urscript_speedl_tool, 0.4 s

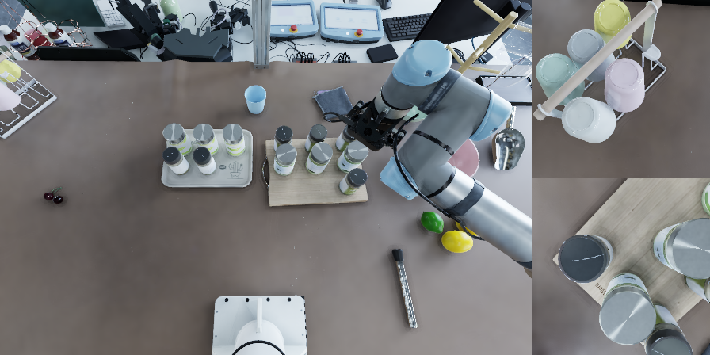R 297 625 353, 9 99 10, -74 0 67, 88. L -856 568 427, -11 97 21, 99 8 14, 88. Camera 814, 1 94 34, 100 -1 0

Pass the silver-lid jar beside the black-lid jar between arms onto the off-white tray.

speedl(in_tool([0.038, -0.004, 0.116, 0.00, 0.00, 0.00]), a=5) # right
rq_move(0) # right
speedl(in_tool([-0.105, 0.174, -0.052, 0.00, 0.00, 0.00]), a=5) # left
rq_move(0) # left
